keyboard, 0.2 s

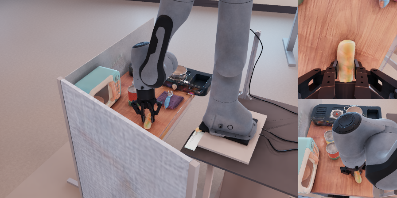R -3 839 1028, 8 99 -14, 98 -11 -19, 27. Camera 864, 0 58 81, 100 0 0

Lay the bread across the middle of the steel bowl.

> x27
